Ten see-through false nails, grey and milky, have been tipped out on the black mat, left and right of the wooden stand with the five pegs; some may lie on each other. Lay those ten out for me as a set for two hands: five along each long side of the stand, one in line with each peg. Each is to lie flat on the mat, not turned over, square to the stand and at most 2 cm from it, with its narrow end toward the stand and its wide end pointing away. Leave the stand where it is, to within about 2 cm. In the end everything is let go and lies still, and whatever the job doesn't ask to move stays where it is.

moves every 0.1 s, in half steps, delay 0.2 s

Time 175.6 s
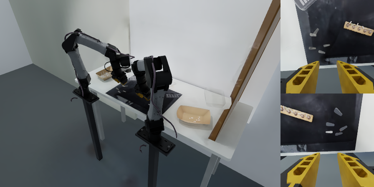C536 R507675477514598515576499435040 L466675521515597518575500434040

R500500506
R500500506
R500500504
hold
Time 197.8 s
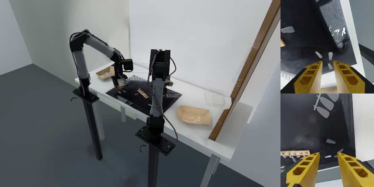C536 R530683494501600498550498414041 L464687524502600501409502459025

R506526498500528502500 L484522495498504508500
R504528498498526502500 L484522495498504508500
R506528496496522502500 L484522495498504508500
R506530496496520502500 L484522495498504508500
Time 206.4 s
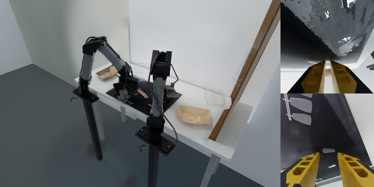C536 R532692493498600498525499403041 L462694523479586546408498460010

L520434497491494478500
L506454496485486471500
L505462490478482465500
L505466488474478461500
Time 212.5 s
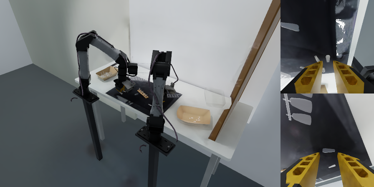C536 R532692493498600498525499403041 L466689518490599506428497430023

L499510516545498528500
L501518516545498528500
L501516516535498518500
L501510514524498507500
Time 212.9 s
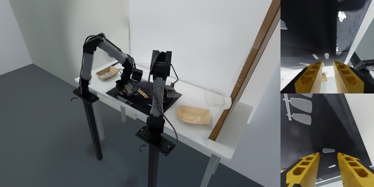C536 R532692493498600498525499403041 L465689519472593523429496430023

L501502512518500501500
L500502508514502501500
L498502506512502501500
L498504506510502503500
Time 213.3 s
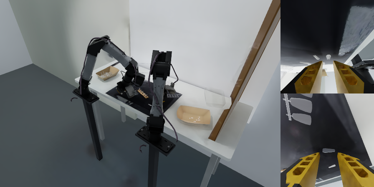C536 R532692493498600498525499403041 L466691520467589530430498428023

L496504506510502503500
L496504506510502503500
L496506506510504503500
L496506506508504504500
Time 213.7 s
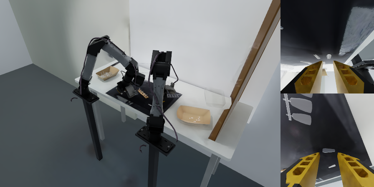C536 R532692493498600498525499403041 L466690520467589531430499428023

L496506504508504504500
L496506504508502504500
L496506504508502504500
L496506504508502504500
L496506504508504504500
L496506504508504504500
L496504504508502504500
L496504504508502502500
L496504504508502502500
L496504504506502502500
L496504504506502502500
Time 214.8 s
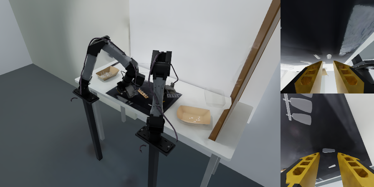C536 R532692493498600498525499403041 L466690520467589532430500428023

L496504504506502502500
L496504504506502502500
L496504504506502502500
L496504504506502502500
L496504502506502502500
L496504502
L496504502
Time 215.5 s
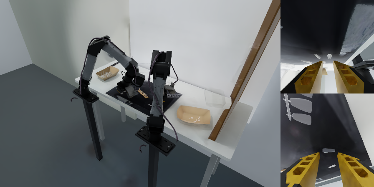C536 R532692493498600498525499403041 L466690520467588533430501429023

L496504502
L496504500
L496504500
L496504500
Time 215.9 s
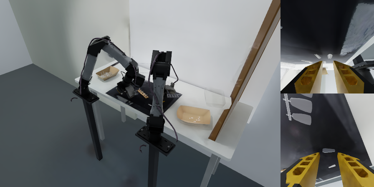C536 R532692493498600498525499403041 L466690520467588535429502429023

L496502500
L496502500
L492508500500500504500
L490514500500500506500
L488516501500500508500
L488518499500500506500
L490520498
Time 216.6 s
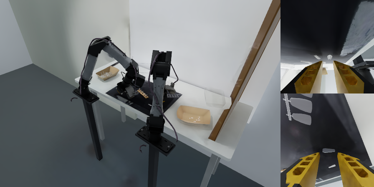C536 R532692493498600498525499403041 L466691521466587535430501429023

L492516498
L490514498
L490514498500500504500
L492512498
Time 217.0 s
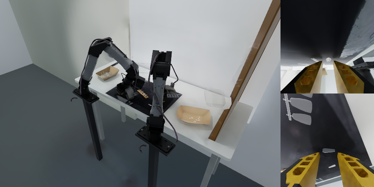C536 R532692493498600498525499403041 L464693521464586535429499429023

L492510498
L496506498
L496506498
L496506500
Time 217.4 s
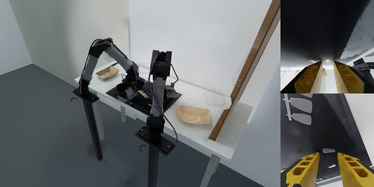C536 R532692493498600498525499403041 L464694521463586535429499429023

L496506498
L496506498
L496506500
L496506500
L496506500
L496506500
L496506500
L494504500
L496502498
L496502498
L496502500
L496502500
L496502498
L496502498
L496502500
L496504500
L496502498
L496502498
L496502500
L496502500
L496502500498500500485
L496502498498500500485
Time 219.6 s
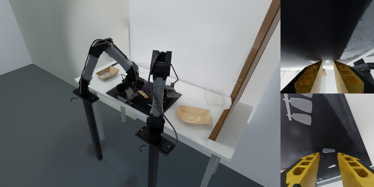C536 R532692493498600498525499403041 L464694521463586536429499429023

L494502498498500502494
L494502496
L496502496
L496504496
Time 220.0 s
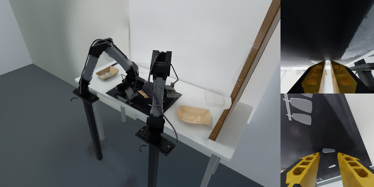C536 R532692493498600498525499403041 L464694521463585537429500430010

L496504496
L496502496
L496502496
L496504494
L496504494
L496504496
L496502496
L494502496
L496504496
L496504494
L496502496
L496502496
L496504494
L496504496
L496504496
L496502496
L496502496
L496502496
L496504494
L496504494
L496504496
L496502496
L496502496
L496504496
L496504494
L506480498496498494500
L518456501498498490500
L518452499497498488500
L520450497497500488500
L520460495493494476500
L520470493486490465500
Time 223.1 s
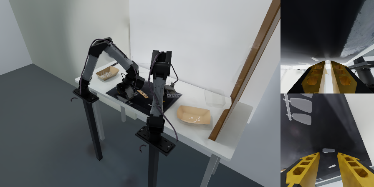C536 R532692493498600498525499403041 L464692521463586537429500430010

L517474489482486457500
L511478485480484457500
L509482484480482459500
L511484481478480461500
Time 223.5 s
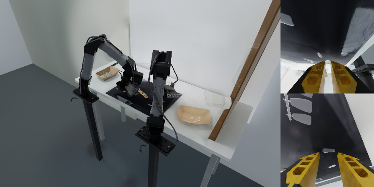C536 R532692493498600498525499403041 L467689520478592533431509428010

L513484479478480461500
L515484477476480459500
L517484475476480459500
L517484475476480459500
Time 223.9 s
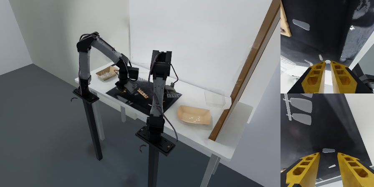C536 R532692493498600498525499403041 L469689518497597524440518422010

L519486475476480461500
L519486473478480461500
L521486473478482461500
L521486471478482459500
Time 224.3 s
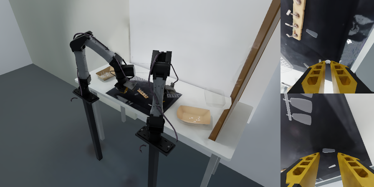C536 R532692493498600498525499403041 L473689515517597516451523416010

L520486469476484459500
L520486467476484461500
L520488467476484461500
L522488467478484461500
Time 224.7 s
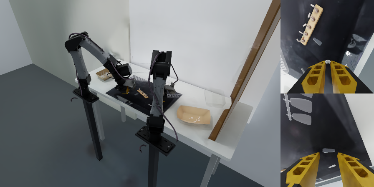C536 R532692493498600498525499403041 L477689512539592511465525410010

L521488471478484461500
L519488475480484461500
L519488479480482461500
L519490481482482461500
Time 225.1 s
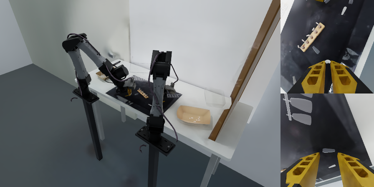C536 R532692493498600498525499403041 L482689507558581505477522405010

L517492485482480461500
L513502489484480465500
L508508494484480469500
L510508498486478469500
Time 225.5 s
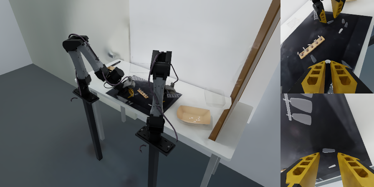C536 R532692493498600498525499403041 L487687502577563502489516402010

L508508500486478467500
L506510502486478467500
L502514504486478469500
L500514506487478471500
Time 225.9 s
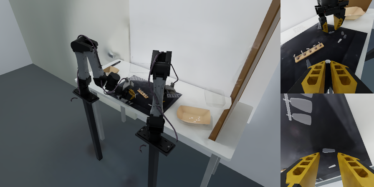C536 R532692493498600498525499403041 L490687500590544503500508400010

L497514510493484482500
L495514512498488496500
L498508510500492498500
L502504504
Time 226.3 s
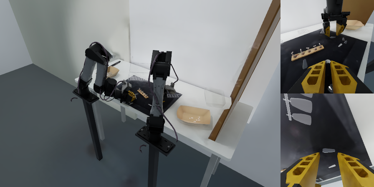C536 R532692493498600498525499403041 L491689499595530509509501400010

L502508502
L504504500
L506496498
L506492498
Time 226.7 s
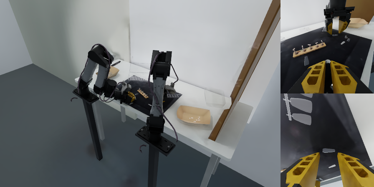C536 R532692493498600498525499403041 L490692500595530511511502401010

L506492496
L506492496
L506492498
L508492498
L508492498
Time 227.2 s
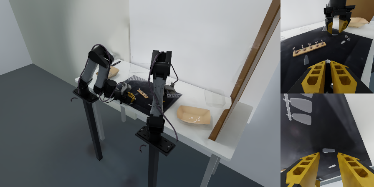C536 R532692493498600498525499403041 L490692500595530511511501401010

L508492498
L508492498
L508492498
L506492498
L506494498
L504496500
L504494500
L502496500
L502496500
L502496500
L502496500
L502496500
L502496500
L502496500
L502496500
L502496500
L502496500
L502496500
L502496500500500498518
L502496500500500498518
L502496500500500498509
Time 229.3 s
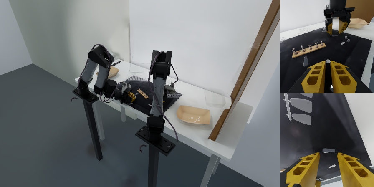C536 R532692493498600498525499403041 L491691500595529511512501401014

hold
hold
hold
hold
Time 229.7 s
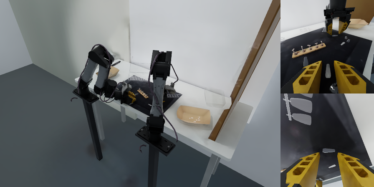C536 R532692493498600498525499403041 L491691500595529511512501401027

hold
L508468500498500496500
L516436497498500492500
L510438498498500502512
L500456498497502514512
L490476500497502524506
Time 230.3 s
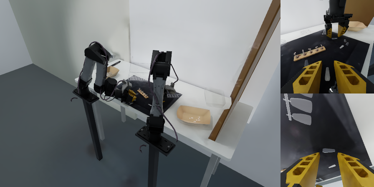C536 R532692493498600498525499403041 L492686500595528511512500401030

L492474496493502522500
L496478494489502529500
L498484494488502537500
L498486492486502539500
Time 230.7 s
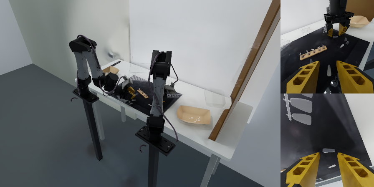C536 R532692493498600498525499403041 L490683500589543513512505401039

L499484488482502539500
L495490488482502541500
L493492488482502543500
L493492486482502543500
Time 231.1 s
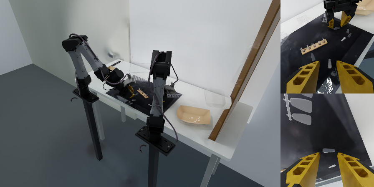C536 R532692493498600498525499403041 L488682501575565513512506401039

L491494486484500543500
L489502487484500547500
L483510489485500551500
L485508489485500551500
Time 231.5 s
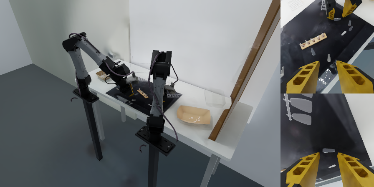C536 R532692493498600498525499403041 L486680500556582510512504401039

L485506489484500549500
L487508489484500549500
L485512489487500551500
L488518491486500549500
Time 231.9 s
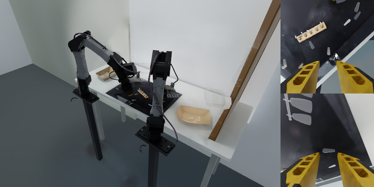C536 R532692493498600498525499403041 L484681500531595507512504401039

L488520491486502547500
L488518493488502537500
L490512493489502525500
L490506493491502514500
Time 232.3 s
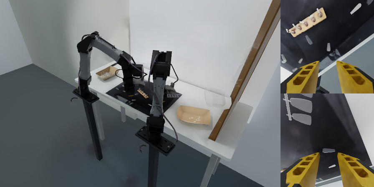C536 R532692493498600498525499403041 L483683500507600505512504401039

L488504497493502510500
L486504499495502510500
L484504499495500510500
L484504501497500510500
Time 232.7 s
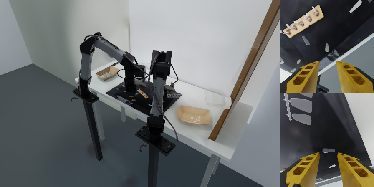C536 R532692493498600498525499403041 L484683499504600503512502401039

L484504501497500510500
L484504501497500510500
L486504501497500510500
L484504501497500510500
L490504498496500508500
L492504498496500506500
L492504500496500506500
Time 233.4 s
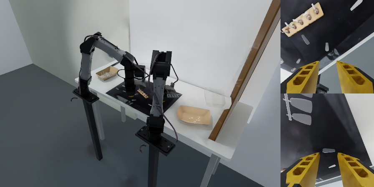C536 R532692493498600498525499403041 L483683499503600502512502401039

L492504500496500506500
L490504500496500508500
L490504500498500508500
L492504500498502506500
L492504500498502506500
L490504500498502506500
L490504500498500506500
L490504500498500506500
L490504500498500508500
L488504501498500508500
L492504500498500506500
L492504500498500506500
R502506500 L490504500498500506500
R504512502500498500500 L490504500498500506500
R504512502 L490504500498500506500
R502516496 L488504501498500508500
R502522494 L488504501498500508500
R502520492 L494504500
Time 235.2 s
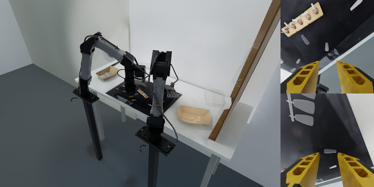C536 R532692494498600499526500403041 L483683499502600502512501401039

R499522484492498500500 L496502500
R499524480492498500500 L496502500
R499522480492498500500 L496502500
R499520482492498500500 L496502500
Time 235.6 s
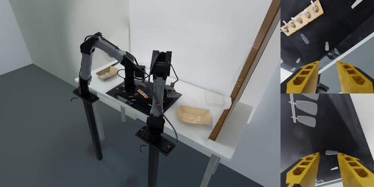C536 R532693495499600500526501403041 L482684499501600502512502401039

R499516484494498500500 L496502500
R499516484494498500500 L496502498
R499514484494498500500 L496502498
R499514486494500500500
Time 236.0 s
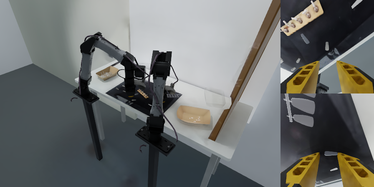C536 R532694494498600500526500403041 L482684499501600502512502401039

R501514486494500500500
R499514486494498500500
R499514486
R499514486494500500500
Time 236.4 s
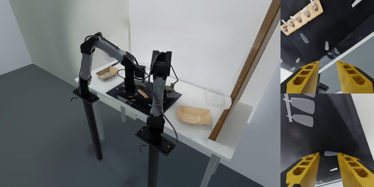C536 R532694494498600500526500403041 L482684499500600501512501401039

R499514486494500500500
R499514486494500500500
R499514486
R499514486
R499512486
R502508490
